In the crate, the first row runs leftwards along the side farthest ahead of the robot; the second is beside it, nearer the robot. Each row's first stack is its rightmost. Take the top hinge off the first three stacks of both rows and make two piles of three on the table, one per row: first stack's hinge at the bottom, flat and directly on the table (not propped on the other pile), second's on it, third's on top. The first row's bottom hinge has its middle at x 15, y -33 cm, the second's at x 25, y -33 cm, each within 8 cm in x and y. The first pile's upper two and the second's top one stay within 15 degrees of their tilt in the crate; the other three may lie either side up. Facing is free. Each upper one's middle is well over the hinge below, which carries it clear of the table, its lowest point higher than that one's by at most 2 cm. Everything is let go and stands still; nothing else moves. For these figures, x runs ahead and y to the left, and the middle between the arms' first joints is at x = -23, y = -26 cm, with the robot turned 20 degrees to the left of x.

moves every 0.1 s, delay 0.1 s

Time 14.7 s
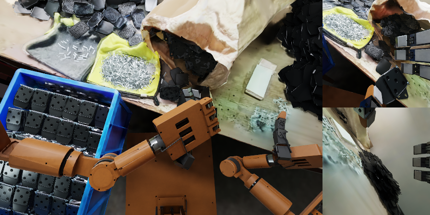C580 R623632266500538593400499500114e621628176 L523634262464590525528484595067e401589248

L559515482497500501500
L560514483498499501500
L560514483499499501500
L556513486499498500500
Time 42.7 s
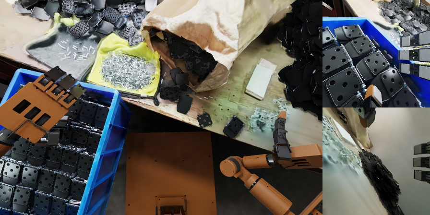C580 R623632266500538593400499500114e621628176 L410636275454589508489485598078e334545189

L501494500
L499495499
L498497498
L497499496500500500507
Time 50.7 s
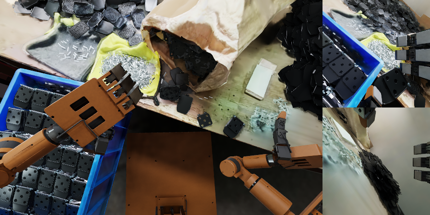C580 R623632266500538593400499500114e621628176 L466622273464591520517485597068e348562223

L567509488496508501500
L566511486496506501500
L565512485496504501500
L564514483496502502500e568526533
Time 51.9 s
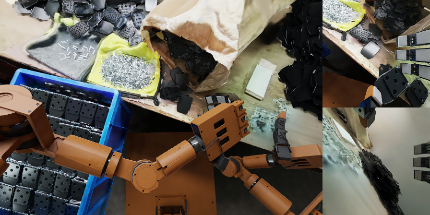C580 R623632266500538593400499500114e621628176 L545640257458590512526499596068e427588249

L560509490499498500500e554522465
L547512500
L536514509
L521515511e513532460
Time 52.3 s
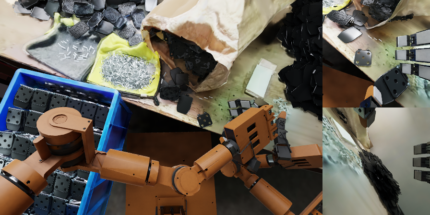C580 R623632266500538593400499500114e621628176 L566645258457590512524499597068e444596237

L511517504e507529463
L505513501
L501509499
L500503500500500500525
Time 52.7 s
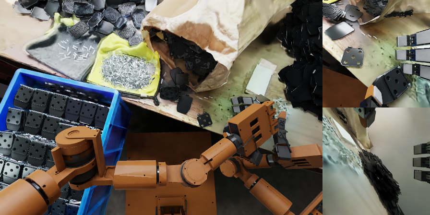C580 R623632266500538593400499500114e621628176 L569649259458590511524500597068e447604227

L500501500500500500525
L500501500500500500508
hold
hold
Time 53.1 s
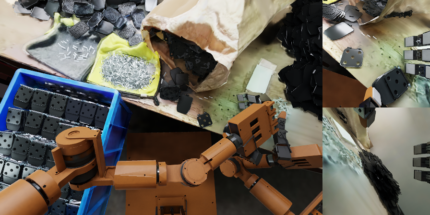C580 R623632266500538593400499500114e621628176 L569649260458590512525499597091e447604227

hold
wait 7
L498490498
L496480496
L480480496
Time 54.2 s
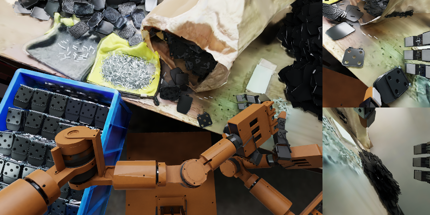C580 R623632266500538593400499500114e621628176 L568647259458590510524500597091e444604229

L465484497500501500500
L449492500501502501500
L440494501
L436492505501501499496
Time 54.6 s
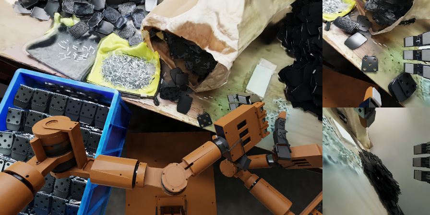C580 R623632266500538593400499500114e621628176 L552641257458590512526500596091e431603235

L435489509502501499500
L435487514503500499496
L437485516504500498494
L437484517505500498496e431473507
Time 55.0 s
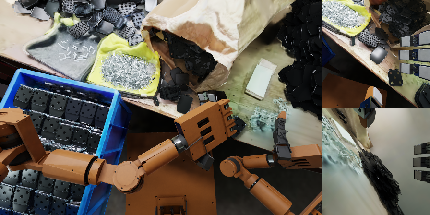C580 R623632266500538593400499500114e621628176 L522636261460590516527496596081e400599239

L438483516505500498493e431467503
L436484516506499498496
L436485512505498497495
L435487505504496496500
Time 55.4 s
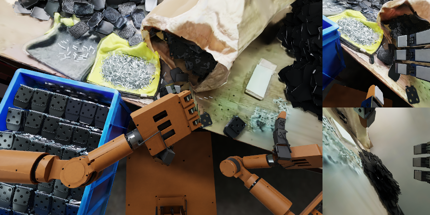C580 R623632266500538593400499500114e621628176 L496629266464591521526488596069e372587234

L434489501505494495500e436460465
L434492494505493495495e445432486
L431489494509492495494e454427486
L434490489509490494500
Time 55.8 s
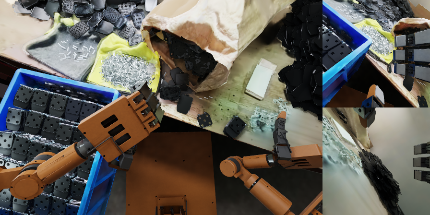C580 R623632266500538593400499500114e621628176 L468625263470593522514481597063e349571221

L439493482507489493500
L448496480505489492500
L454497480505490493500
L464499482503493495500
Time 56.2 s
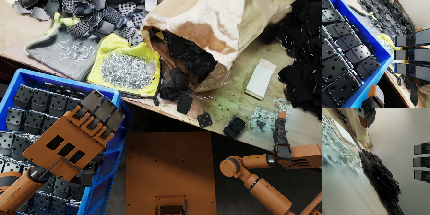C580 R623632266500538593400499500114e621628176 L446623254477594525496473596062e339558210

L472499487502494496500
L486500493501497498500
L496500498
hold
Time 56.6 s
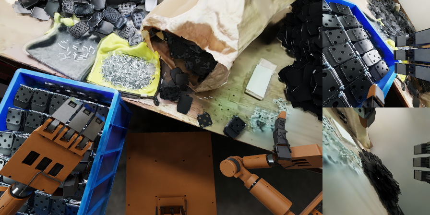C580 R623632266500538593400499500114e621628176 L439623251479594526490472595062e337555204

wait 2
L492506504499500502500
L484513507497500505500
L484520508498500505500
L488526506498500504500
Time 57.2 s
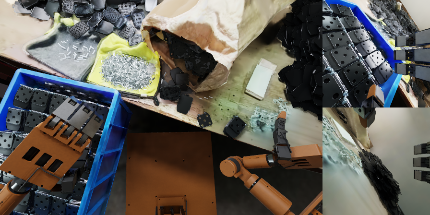C580 R623632266500538593400499500114e621628176 L435627253474594524491473596062e336554203

L494523503
L499518500
L501513500e506511513
L501510500e505509512
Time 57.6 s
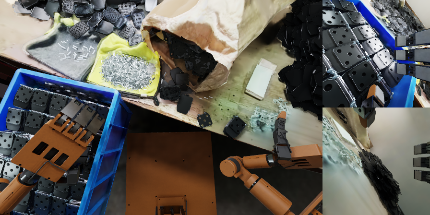C580 R623632266500538593400499500114e621628176 L433636253473594522492475597062e337556206

L501504502
L501500504
L502498511
L503496518
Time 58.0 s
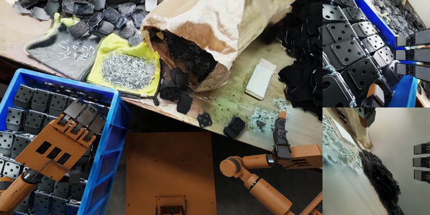C580 R623632266500538593400499500114e621628176 L434637254474594521492476597061e339557209

L504496523
L504498524
L504499525
L504499524
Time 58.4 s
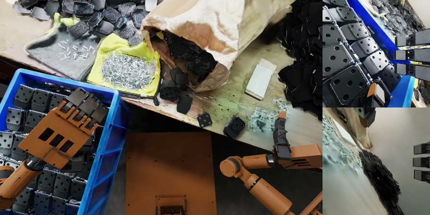C580 R623632266500538593400499500114e621628176 L436635264474594521492476597061e339557211

L504498520
L503499517
L501494509
L500488503
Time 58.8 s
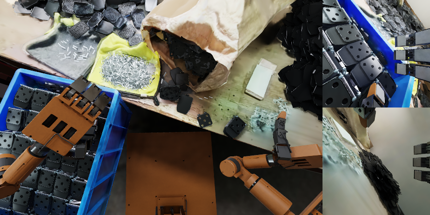C580 R623632266500538593400499500114e621628176 L437634271473594522492475597061e340556212

L495493483498497502515
L492500466495495505515e492500479
L492505460493495505516e493502480
L492504462494495505513
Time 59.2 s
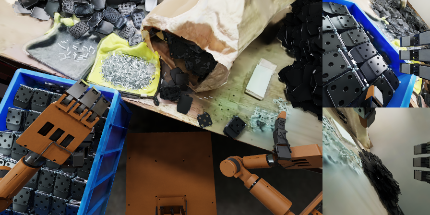C580 R623632266500538593400499500114e621628176 L434633260466593516488480597086e338555208

L496502478496497502500
L499502493
hold
hold
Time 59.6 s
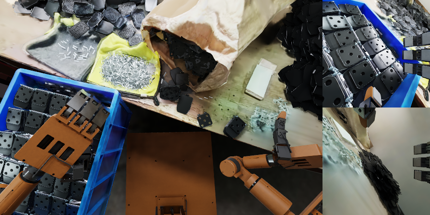C580 R623632266500538593400499500114e621628176 L434634254465593511486483598089e337556205

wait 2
L499504499500501498500
L498509498500501496500
L498509500
L500507500
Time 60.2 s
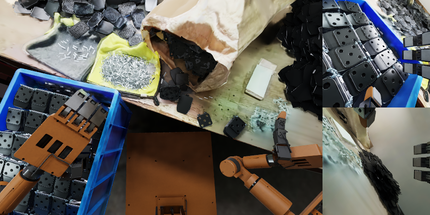C580 R623632266500538593400499500114e621628176 L433636255467594512486483598089e337556205

L500506499
L500505499
L501503500e503502509
L501503499e503501509
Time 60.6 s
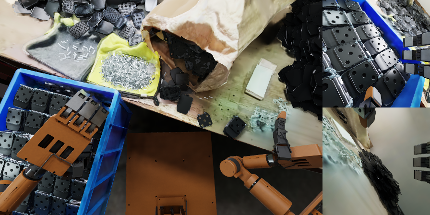C580 R623632266500538593400499500114e621628176 L433637255467594513486481597089e338557207

hold
hold
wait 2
L500501500500500500478
L500501500500500500478
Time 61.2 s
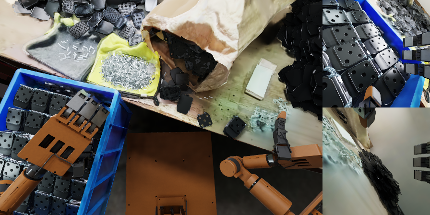C580 R623632266500538593400499500114e621628176 L433637255468594513486482597065e338558208

hold
hold
hold
hold
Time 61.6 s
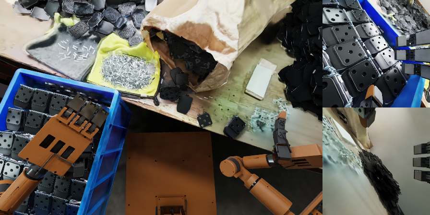C580 R623632266500538593400499500114e621628176 L433638255468594513486482597067e339558208

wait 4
L500498499
L500496499
L502492505
L504488511501498500500
L507490520502496499500
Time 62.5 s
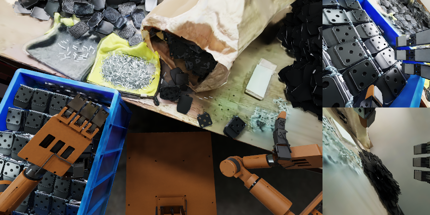C580 R623632266500538593400499500114e621628176 L433636256467594512485482597067e339558209

L510495526502495498500
L508502519501496499500
L504508510e509509515
L502505504500499499520e505504510
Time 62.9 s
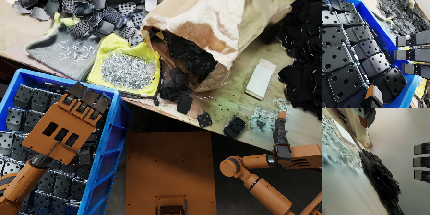C580 R623632266500538593400499500114e621628176 L436636264468594512480481596067e341561213

L501501502501500500520
L500500501500500500505
hold
hold
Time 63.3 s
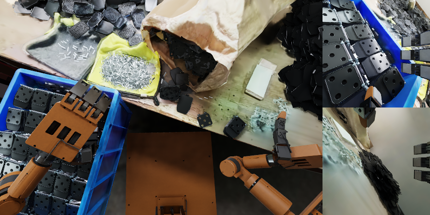C580 R623632266500538593400499500114e621628176 L437636265468594512480480596084e342562214

hold
hold
hold
L501497502499500507500
L502495504497500513500
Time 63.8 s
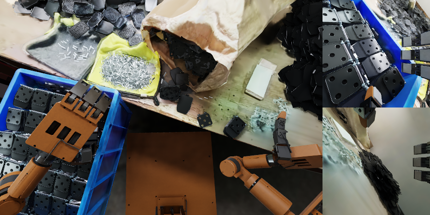C580 R623632266500538593400499500114e621628176 L436636265463592512480480596084e342562215

L502497502497500507500
hold
hold
hold
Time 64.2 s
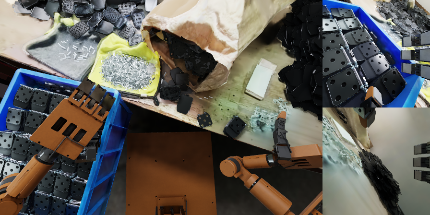C580 R623632266500538593400499500114e621628176 L437635266458590509482481597085e342562216

hold
L500502500
L500504500
L500503502502500500500
L501501504503500500500
L501500504
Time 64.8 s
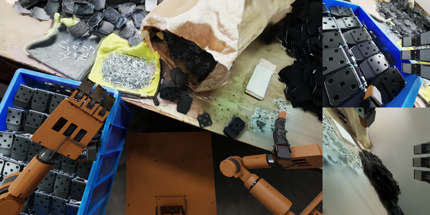C580 R623632266500538593400499500114e621628176 L438635266459591511482480596084e343562216

L500499504
L499497503
L499494501
L499495498
